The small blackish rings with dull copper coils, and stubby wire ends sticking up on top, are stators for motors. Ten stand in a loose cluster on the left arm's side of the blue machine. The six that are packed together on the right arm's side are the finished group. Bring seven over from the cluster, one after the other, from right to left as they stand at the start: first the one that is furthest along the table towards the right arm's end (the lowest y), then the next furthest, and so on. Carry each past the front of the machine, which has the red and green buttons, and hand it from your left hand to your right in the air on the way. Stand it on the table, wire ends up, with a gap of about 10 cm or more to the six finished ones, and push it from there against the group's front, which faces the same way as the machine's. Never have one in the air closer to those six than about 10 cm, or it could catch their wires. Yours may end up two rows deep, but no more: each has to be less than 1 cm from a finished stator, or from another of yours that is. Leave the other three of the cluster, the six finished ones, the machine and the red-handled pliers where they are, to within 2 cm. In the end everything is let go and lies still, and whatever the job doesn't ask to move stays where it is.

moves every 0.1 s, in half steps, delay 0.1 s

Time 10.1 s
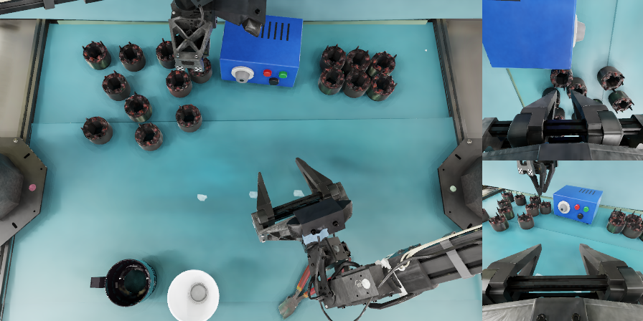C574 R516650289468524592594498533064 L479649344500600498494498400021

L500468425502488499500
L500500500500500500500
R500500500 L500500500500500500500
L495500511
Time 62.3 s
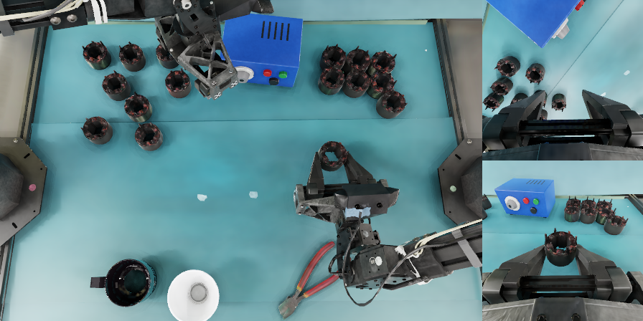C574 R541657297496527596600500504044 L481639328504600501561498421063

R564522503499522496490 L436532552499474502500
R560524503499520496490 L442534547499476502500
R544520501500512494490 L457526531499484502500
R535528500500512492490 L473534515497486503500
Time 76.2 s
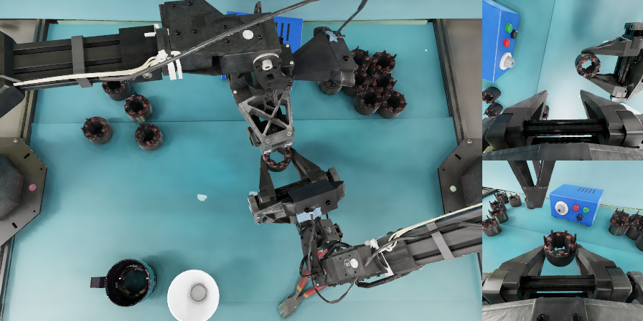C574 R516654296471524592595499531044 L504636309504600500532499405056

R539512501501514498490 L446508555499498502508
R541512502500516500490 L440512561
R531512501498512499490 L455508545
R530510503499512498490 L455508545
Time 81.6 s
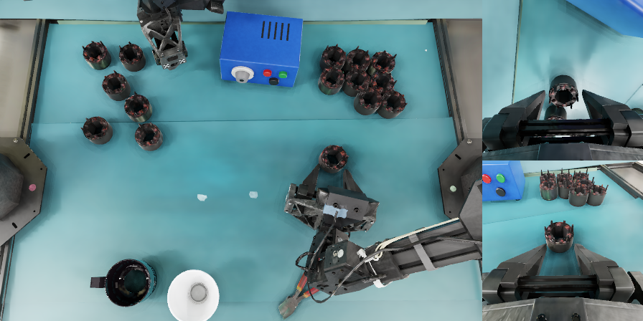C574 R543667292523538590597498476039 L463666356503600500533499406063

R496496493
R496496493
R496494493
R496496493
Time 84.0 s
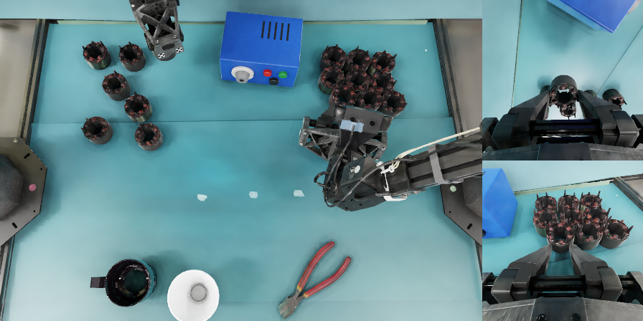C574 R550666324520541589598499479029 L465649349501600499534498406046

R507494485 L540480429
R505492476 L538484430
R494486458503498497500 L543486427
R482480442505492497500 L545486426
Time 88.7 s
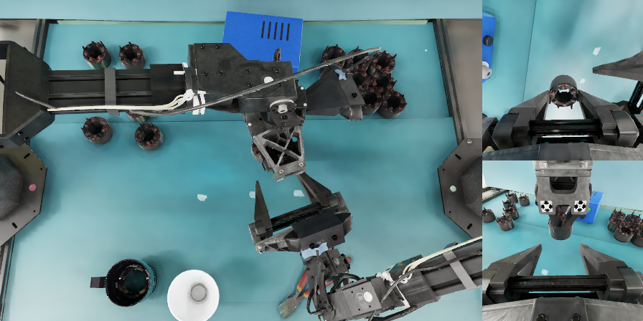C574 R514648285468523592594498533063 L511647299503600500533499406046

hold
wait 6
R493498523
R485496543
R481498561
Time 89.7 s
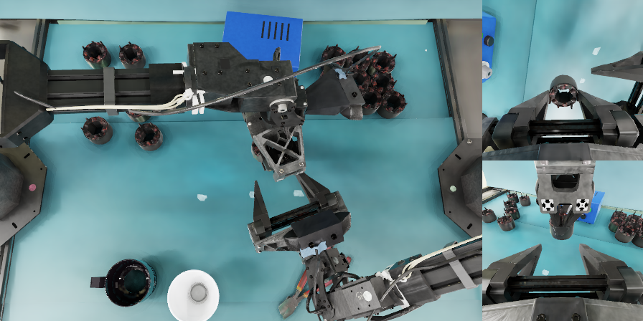C574 R513648286467524592594498534063 L511646299503600500533499406046

R482498568
R487498557
R491496543
R497496524
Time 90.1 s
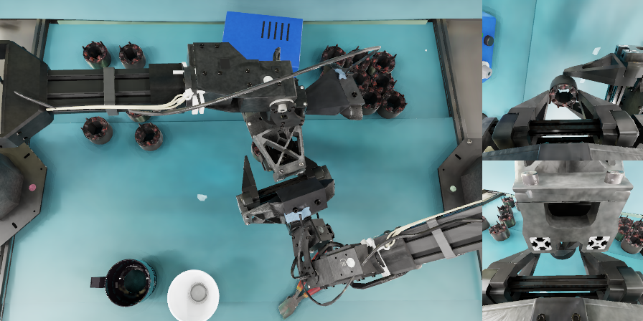C574 R509648297469524592594498533063 L511647299503600500533499406046

R501496509
R503496503
R506496502
R506496502
R506496502
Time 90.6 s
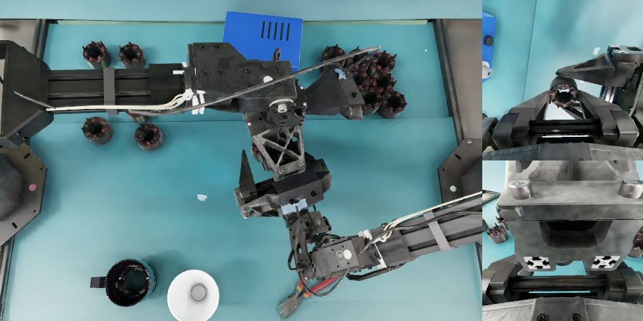C574 R509649299468524592594498533063 L511647299503600500533499406046

R504494501500500500460
R502494501499500502460
R502496501499500502471
R502498501500500500477
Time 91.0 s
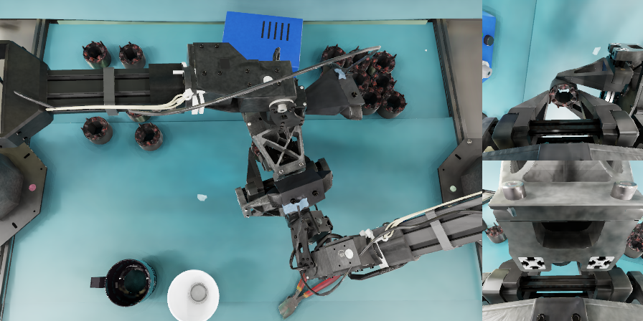C574 R510648299468524592594498533044 L511647299503600500533499406046

R500496500500500500477
R500496500500500500477
L500502500500500500514
L500502500500500500512
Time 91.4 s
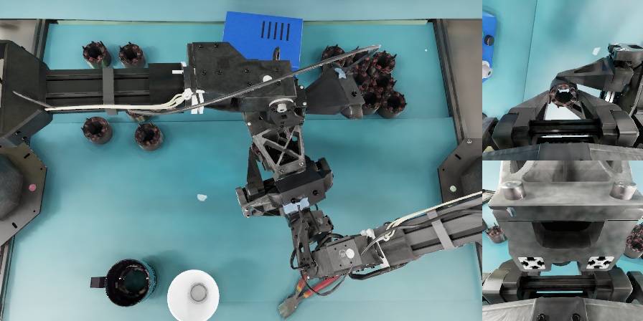C574 R510648299468524592594497533044 L511646299503600500533499406047

L500502500499500502509
hold
hold
L504502499
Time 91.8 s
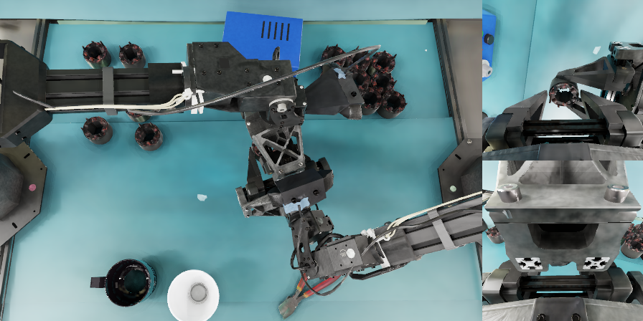C574 R510648299468524592594498533044 L510646299503600500533499406056

R500510500 L502490501
R500518500 L501478502
R501528498 L499462504
R501540498 L498452506
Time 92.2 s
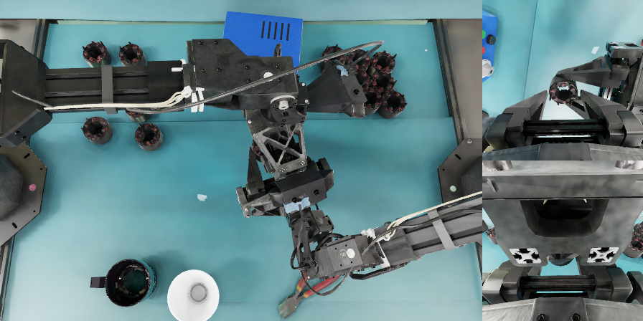C574 R510648299468524592594499533044 L511644299503600500533499406056

R513538491 L481458515
R527534485 L466462521
R536530486501502496490 L441476528501504498500
R538526491501508498490 L424492531500508500500
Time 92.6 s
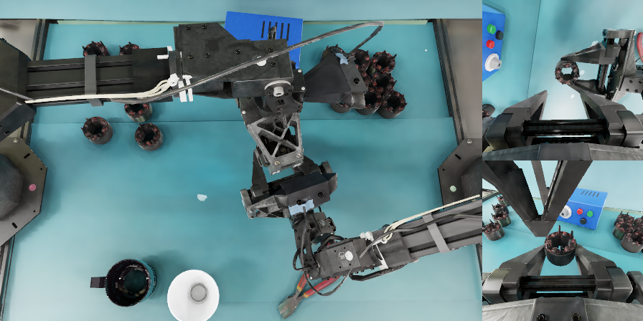C574 R512652298469524592595500532044 L507637300503600499531499405056

R535522496501508496490 L429498527500508500500
R533522502501514496490 L427506520500516500508
R533520502501518496490 L422512516500522500508
R532520504501518496490 L422516516501524502500
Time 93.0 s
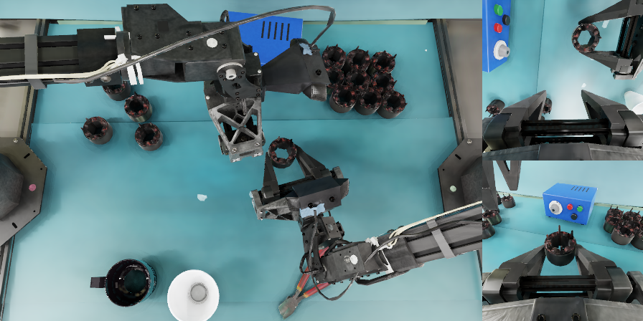C574 R518654298475525594597500526044 L495636303504600499522499402061

R530520503499518498490 L419516517501524502500
R530520505499520498490 L418518517499524502500
R525518506499520498490 L419518517499522502500
R525520508498522499490 L418522517499524504500
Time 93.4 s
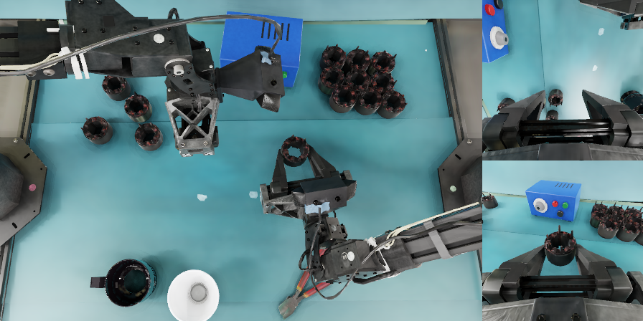C574 R524655299486526596599499515044 L482638306504600500504499400063

R526524510498524499490 L414522516499526504500
R526524512501522498490 L419524513499524504500
R524530511501522498490 L421532513499522504500
R522532509499522498490 L421538512499524504500
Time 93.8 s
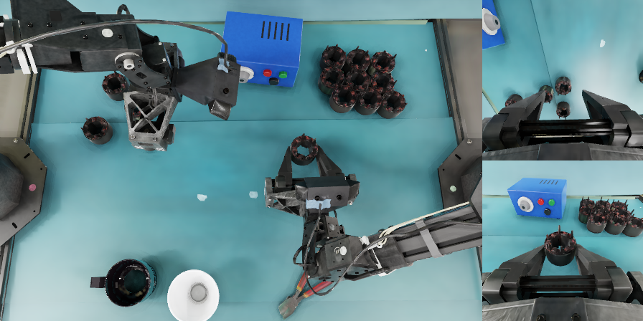C574 R528658300498527596600499502044 L469639308504600499486500401063

R520532508499522498490 L426542511498522506500
R513522506501514498490 L452530508499512504500
R507524504501514498490 L469538505499512504500
R508528502501514498490 L477548501498514506500
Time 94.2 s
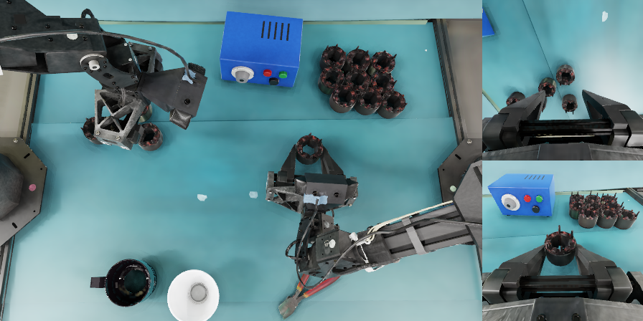C574 R531661301508528596600499492044 L459643310505600500473501404063

R507530504501516498490 L477552501498514506500
R507526504501514498490 L480548502498512506500
R505524504501510498490 L480544502498510508500
R505518504501508498490 L483538501497506510500
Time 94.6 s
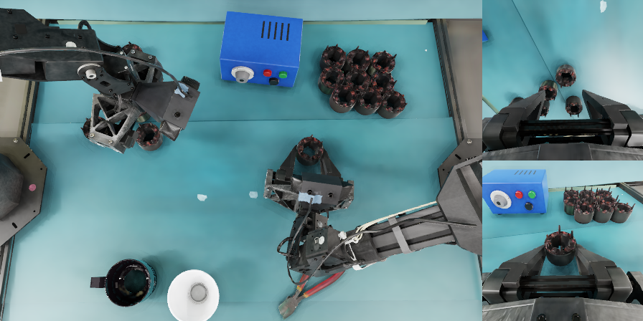C574 R532664302515529595599499485044 L458647310506600500464502407063

R504518501501508498490 L485538500498504508500
R502518501500508500490 L485538500498506508500
R502520501501508498490 L488540498498508508500
R503520503501508498490 L488542498497508510500
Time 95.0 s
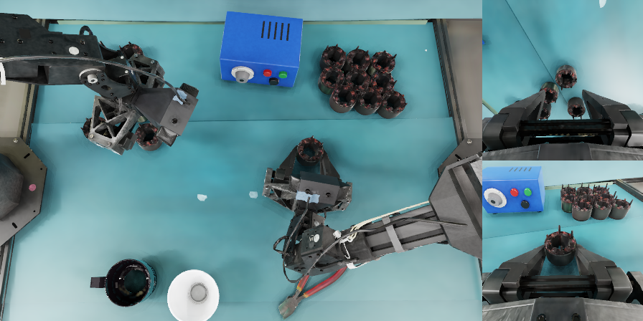C574 R532666302519530594598499481044 L457650310506600500458503409063

R501518502501508498490 L488536498495506509500
R501514502 L488530498495502509500
R502510501 L486526498495498509500
R502510501 L487524500498498508500
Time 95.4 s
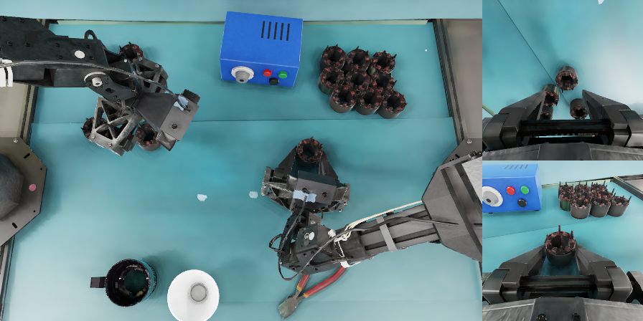C574 R532666302521530593598499478044 L458652310505600500455502411063

R501510502 L487522500498498508500
R502510501 L486522498496498507500
R501506502 L488518498496498505500
R499504502 L494510500
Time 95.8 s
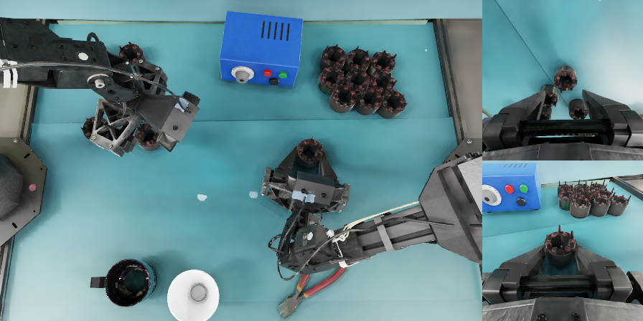C574 R532667302522529593597498477044 L456654310503600499456501410063

L498504499
hold
hold
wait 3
R502500499500500500517 L501518498
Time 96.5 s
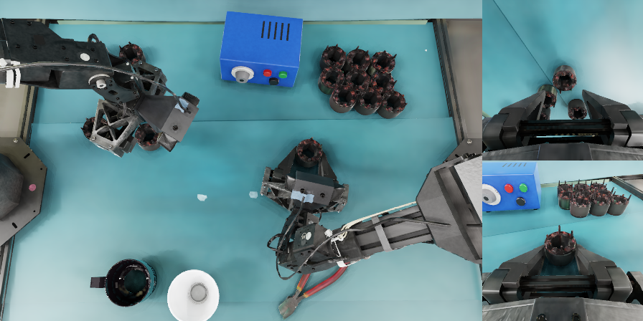C574 R532668302523529593597498477044 L456655310502600498456500410063

R500500500500500500517 L501536498
R500500500500500500513 L501546498
L501548498
R494498479493500502500 L501540498
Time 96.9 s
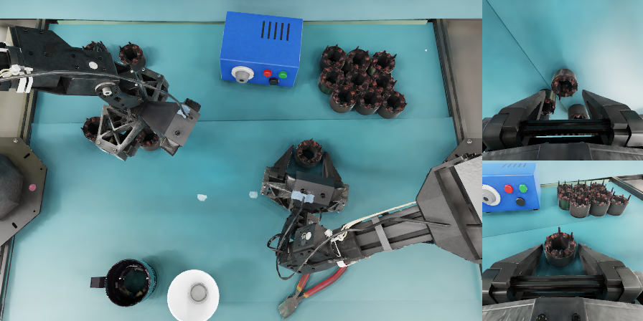C574 R532668302523529593597498477059 L456662310502600498456499410063

R489496459487498502500 L501528498
R488494450482498505500 L501516498
R485490445481496507500 L501506496
R488488463486498504469
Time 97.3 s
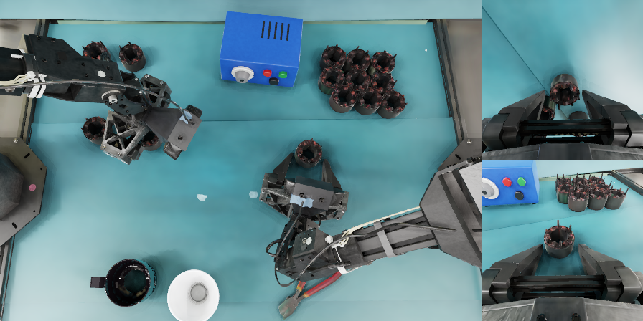C574 R532668296523536590597498476059 L456666310502600498456499410063

R492490479491498503469
R493492489495498503481
R495492490
R496492493
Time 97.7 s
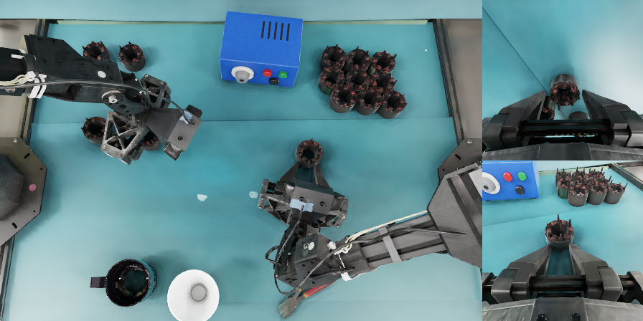C574 R531668295523538589597497476029 L456666310502600498456499410063

R494492492
R496494493
R502496501 L500500500499500502494
R508498509 L502500501502500501494
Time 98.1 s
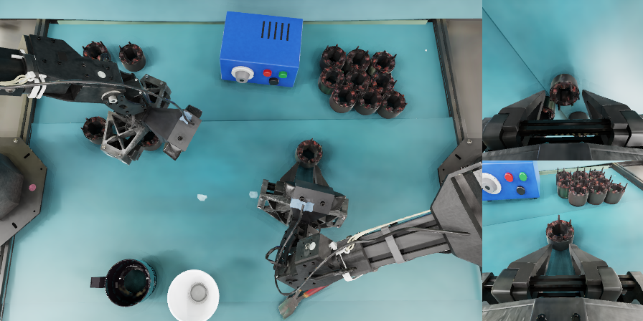C574 R531667294522540589597498476028 L456666310502600498456499410061

R514500517 L502500501502500501491
R518502522 L502498499500500500494
R519502539 L502498499500500500464
R519500554 L502500501500500500467
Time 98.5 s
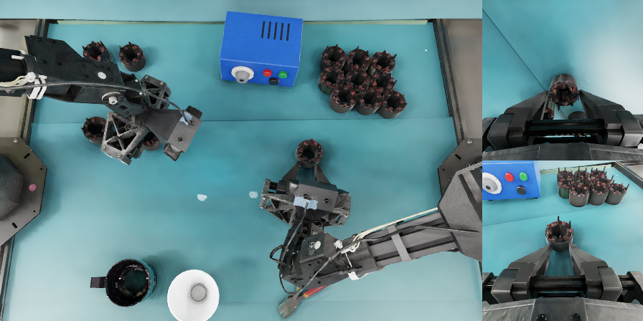C574 R531667295520541589598498478028 L455666310502600498456499410050

R524502572 L502500501500500500475
R526502581 L502498501500500500475
R527502583 L504490501500500500475
R527502583 L502482501
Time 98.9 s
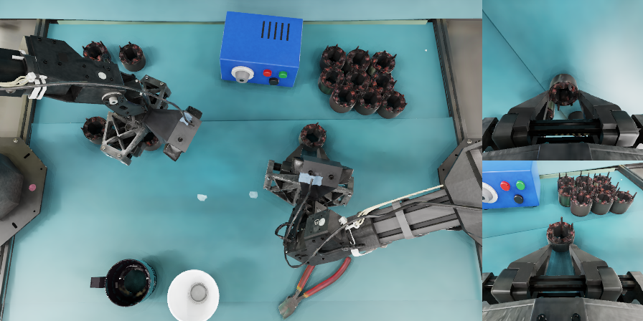C574 R533666305520541589598499479028 L455666310501600498456499410046

R529504582 L501468502
R529504582 L504456501
R527504575 L505440504
R525504568 L506432502
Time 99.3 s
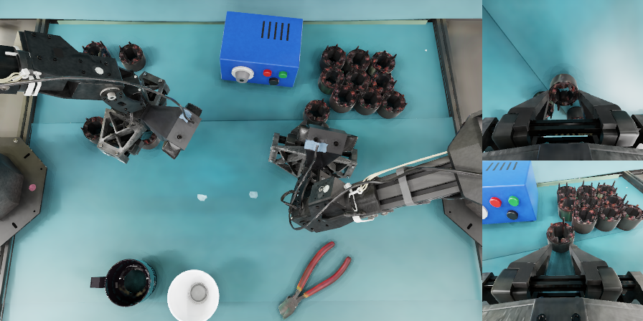C574 R536666317520541589598499478028 L455662310500600498456498410046

R524504551 L515422500
R521504540 L523416499
R518504524 L548434494501494496490
R514504515 L568454489501490496490
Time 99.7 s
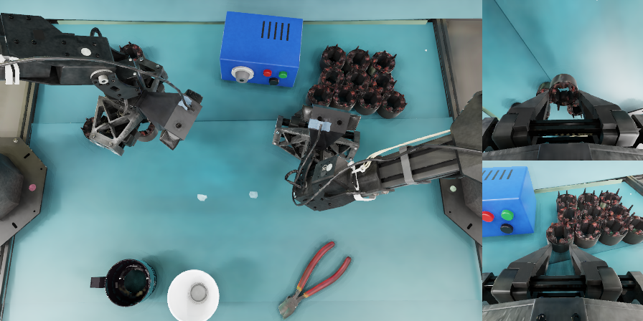C574 R538666324520541589598499478028 L457650310500600498457498410046

R514504510 L569472487501490496490
R511500497 L571486486501486498490
R508496481 L577492486501480498490
R508494475 L575494487501480498490
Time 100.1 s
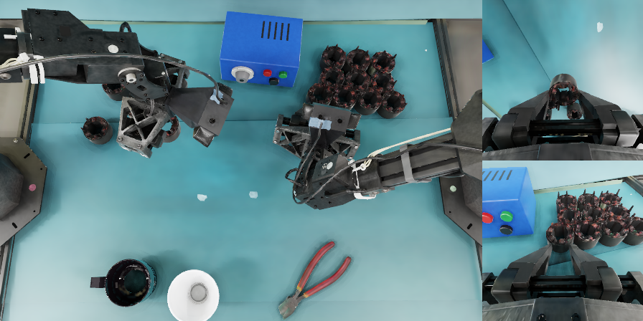C574 R538666324521541589597499477028 L471646307501600498467499406046

R494486456502496499500 L576494485501478498490
R484478443504490499500 L582494485501476498490
R483478440504488499500 L576492485501478498490
R477476437506482500536 L577490486501478496490
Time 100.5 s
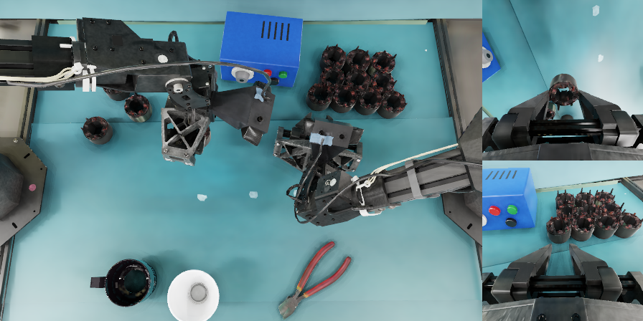C574 R537663317518539590598499480028 L482647304501600498480499402046

R476474436508478500536 L581490487501476496490
R478476443508478500522 L572490489501478496490
R472476441509476499505 L567488487501478496490
R468472440511474499500 L566488489501476496490
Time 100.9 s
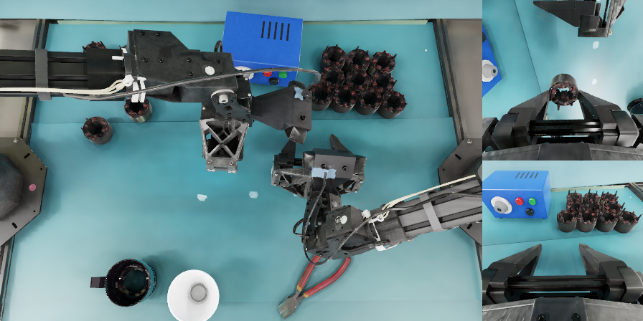C574 R533659306507536593600499493063 L495648302501600499495499400046

R471476450510476501500 L555486490501480496490
R466474446510474501500 L548486492501478496490
R462472447508474500500 L545484495501476496490
R463474451508476500500 L541484496499480496490
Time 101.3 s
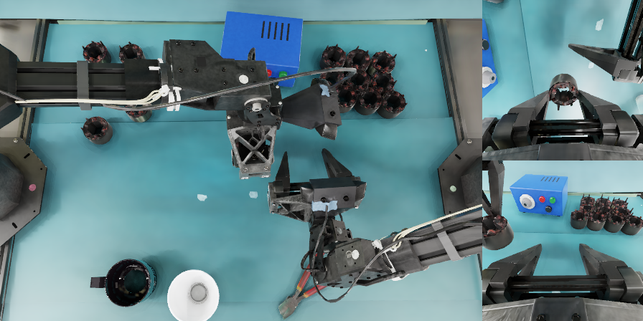C574 R527654295490531595599499510063 L504649300500600499512499401046

R463478457508478500500 L533482495500482494490
R466480469508480500500 L526480497502482494490
R468484476506484500500 L520480498502484494490
R474488482506486502500 L517480499501488496490
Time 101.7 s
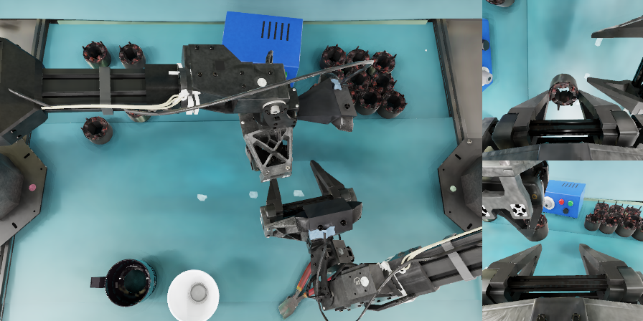C574 R521651289480527594598499521063 L508649299501600499522499402046

R478490483504488501500 L515480500501490496490
R485494489504492499500 L510480501501494496490
R484496491504492499500 L510480503502494494490
R484496491504492501500 L510478501500494494490
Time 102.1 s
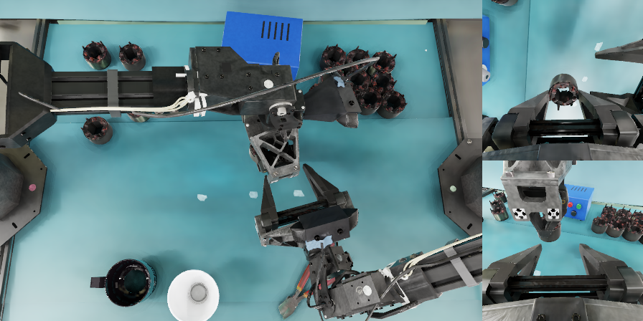C574 R518649287474525593596499527063 L509649299500600499528499404046

R482496490504490501500 L508480500502494494490
R482498490502490499500 L510478501502492494490
R484500491502490499500 L508478500502492494490
R489500495502494499500 L506478502502496494490
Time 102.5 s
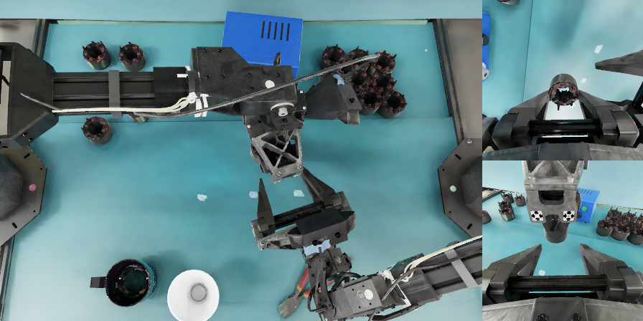C574 R516648285470524592595499531063 L510649299501600499532499405046

R493502496 L506480502
R494502498 L507478504
R495502496 L506478502
R497502497 L506480502
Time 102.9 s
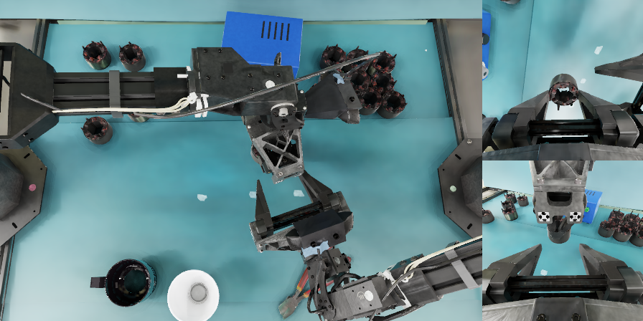C574 R515648285469524592595498533063 L510649299501600499533499406046

R498504499 L506480502
R498504499 L506480502
R499504498 L504482501
R501504498 L502486501
R500504500 L500488500
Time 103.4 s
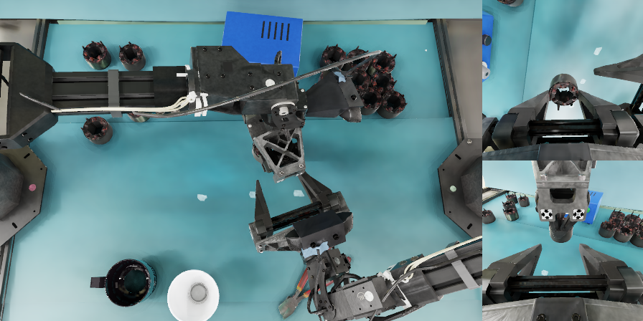C574 R515648285468524592594498533063 L511648299502600500533499406046

R500504500 L500492500
hold
hold
hold
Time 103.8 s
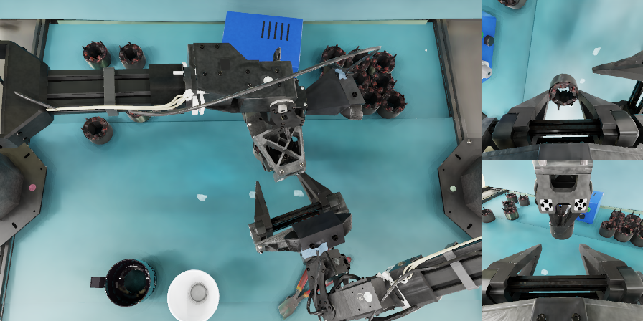C574 R515648285468523592594498533063 L511646299503600500533499406046

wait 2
R495498524
R488498547
R484496566
R485496577
R488494561
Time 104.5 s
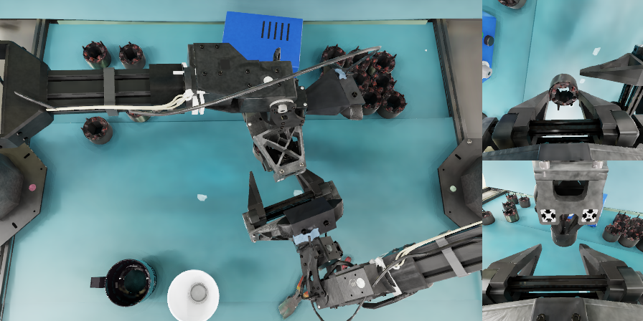C574 R512648291467523592594498534063 L511646299503600500533499406046

R494494548
R500494529
R503494518
R505492510
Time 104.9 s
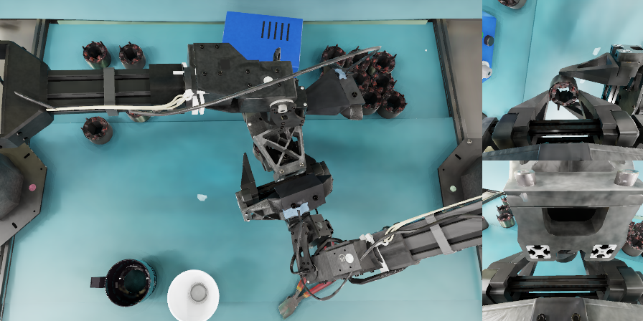C574 R509649297468523592594498534063 L511646299503600500533499406046

R507492511
R507492511
R507494511
R504492507499502502460
